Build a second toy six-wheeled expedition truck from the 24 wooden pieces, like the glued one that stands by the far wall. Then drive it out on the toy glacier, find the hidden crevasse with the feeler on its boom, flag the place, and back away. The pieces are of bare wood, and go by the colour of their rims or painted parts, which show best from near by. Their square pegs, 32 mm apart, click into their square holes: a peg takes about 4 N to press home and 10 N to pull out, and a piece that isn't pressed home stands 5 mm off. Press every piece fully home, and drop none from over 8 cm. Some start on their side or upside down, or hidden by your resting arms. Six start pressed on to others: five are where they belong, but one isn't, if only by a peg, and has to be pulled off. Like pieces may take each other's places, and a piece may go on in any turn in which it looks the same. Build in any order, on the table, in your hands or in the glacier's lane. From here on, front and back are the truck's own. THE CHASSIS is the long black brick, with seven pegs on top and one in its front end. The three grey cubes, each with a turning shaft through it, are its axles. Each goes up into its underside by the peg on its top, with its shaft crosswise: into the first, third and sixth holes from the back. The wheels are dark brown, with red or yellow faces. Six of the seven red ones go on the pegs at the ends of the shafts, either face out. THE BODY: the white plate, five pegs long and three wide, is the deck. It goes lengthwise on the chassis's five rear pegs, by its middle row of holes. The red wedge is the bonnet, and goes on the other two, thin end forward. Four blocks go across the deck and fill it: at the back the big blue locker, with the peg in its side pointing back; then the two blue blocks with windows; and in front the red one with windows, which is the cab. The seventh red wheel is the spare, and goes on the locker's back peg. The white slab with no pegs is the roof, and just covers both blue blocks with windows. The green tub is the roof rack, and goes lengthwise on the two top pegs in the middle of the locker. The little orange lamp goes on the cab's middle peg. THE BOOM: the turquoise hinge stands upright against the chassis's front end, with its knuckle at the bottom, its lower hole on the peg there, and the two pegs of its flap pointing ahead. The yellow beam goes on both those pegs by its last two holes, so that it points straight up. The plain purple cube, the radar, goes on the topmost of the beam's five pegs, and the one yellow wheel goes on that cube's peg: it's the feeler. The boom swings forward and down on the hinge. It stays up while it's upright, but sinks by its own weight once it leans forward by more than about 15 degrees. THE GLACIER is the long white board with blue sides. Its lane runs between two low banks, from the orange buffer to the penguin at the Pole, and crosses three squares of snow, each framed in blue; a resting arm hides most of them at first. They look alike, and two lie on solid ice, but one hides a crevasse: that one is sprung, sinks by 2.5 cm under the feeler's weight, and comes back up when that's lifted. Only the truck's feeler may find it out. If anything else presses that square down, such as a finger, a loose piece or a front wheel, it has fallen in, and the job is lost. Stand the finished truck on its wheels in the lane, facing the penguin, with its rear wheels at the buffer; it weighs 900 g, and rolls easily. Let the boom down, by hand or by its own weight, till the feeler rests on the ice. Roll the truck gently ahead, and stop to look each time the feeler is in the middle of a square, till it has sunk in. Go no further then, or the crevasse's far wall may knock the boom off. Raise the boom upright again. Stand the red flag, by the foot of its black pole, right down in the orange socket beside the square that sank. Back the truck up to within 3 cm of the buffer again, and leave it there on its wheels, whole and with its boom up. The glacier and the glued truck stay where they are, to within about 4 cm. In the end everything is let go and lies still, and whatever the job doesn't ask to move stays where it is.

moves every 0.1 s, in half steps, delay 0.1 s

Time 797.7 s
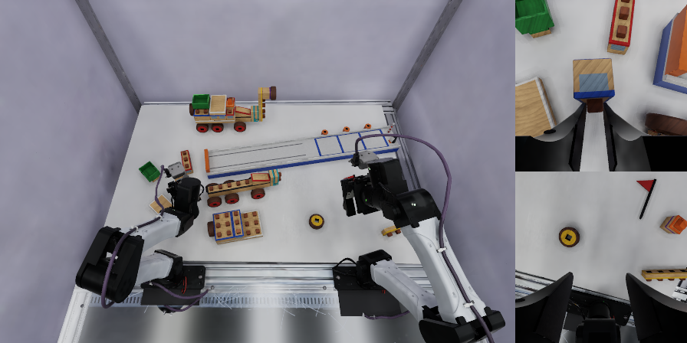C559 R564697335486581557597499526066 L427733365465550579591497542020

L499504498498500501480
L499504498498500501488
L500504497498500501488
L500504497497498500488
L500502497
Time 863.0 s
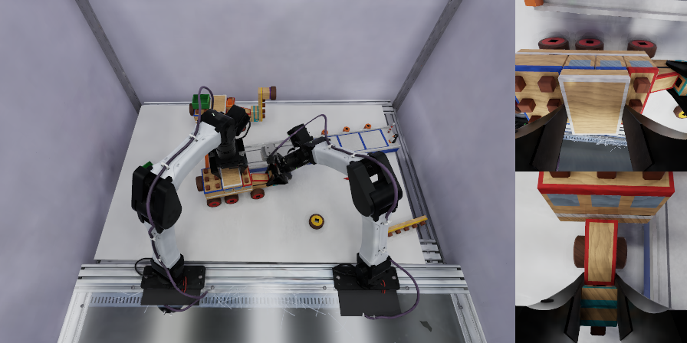C559 R498727370415551484480498598031 L471709366496598517598501521063

L507512502
L506512501
L504512502
L503512500
L503510500
L503508500
L502508499
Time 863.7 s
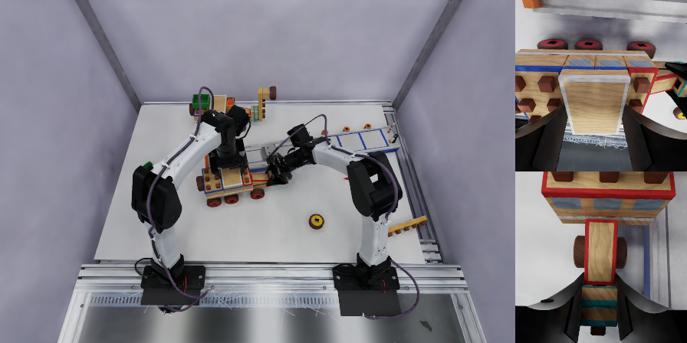C559 R498727370415551484480498598031 L471710367496598517598501521063

L502506499
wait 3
L501500494
L503500490
L503500490
L503500490
L501500492
L501500492
L501500492
L501500492
L501500492
L501500492
L501500492
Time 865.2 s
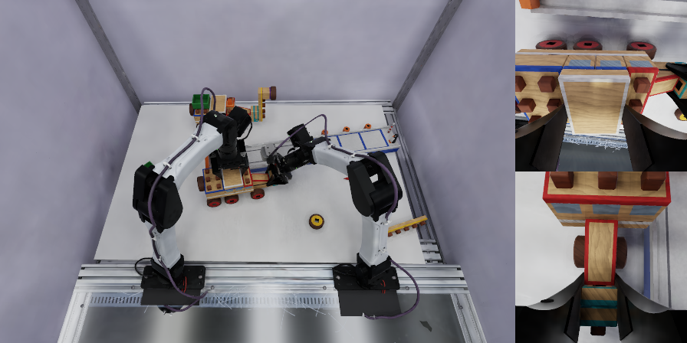C559 R498727370415551484480498598031 L472711367495598517598501520063

L501500492
L501500492
L500500493
L501500494
L501500494
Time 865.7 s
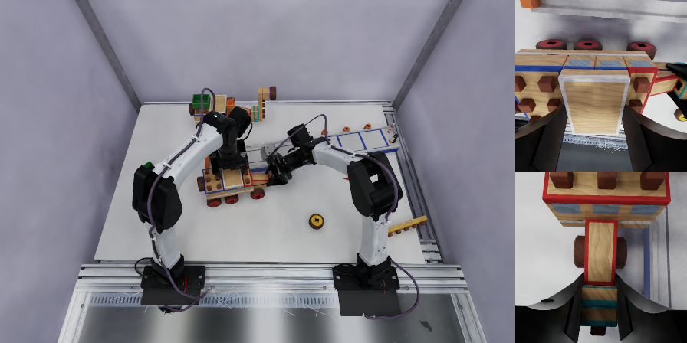C559 R498727370415551484480498598031 L472711367495598518598502521063

L502500496
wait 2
L502496493
L502492489497502500490
L502492489
L502492489
L501492494
L499492496
L499492496
L499492496
L499492496
L500492497
L499492496
L500492497
L500492497
L500494497
